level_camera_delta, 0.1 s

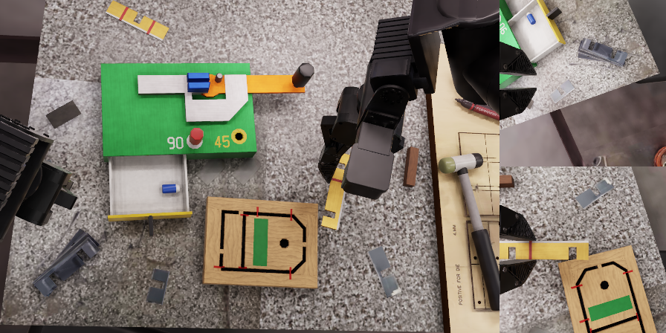R 278 813 196, 6 96 -26, -95 13 27, 23. L -108 721 153, 3 97 22, -91 -6 40, 15. Camera 866, 17 96 24, 98 -18 0

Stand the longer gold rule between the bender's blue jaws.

R488496496494517496489 L518495496508519501498
